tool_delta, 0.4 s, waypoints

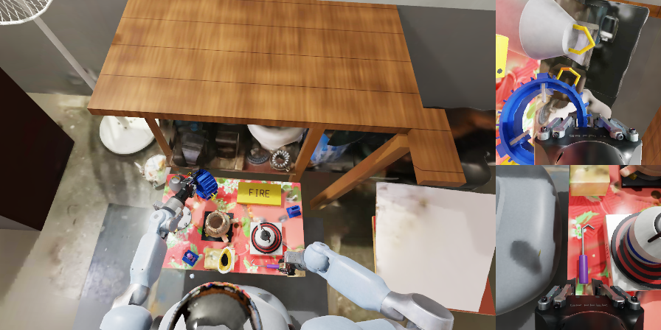R 164 1322 167, -35 94 1, 6 1 100, 26. L -199 1224 558, 40 33 86, -17 -89 42, 22. Camera 1362, 2 89 45, 100 -2 0

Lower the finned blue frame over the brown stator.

R500500500500500500499 L459520475529508550478
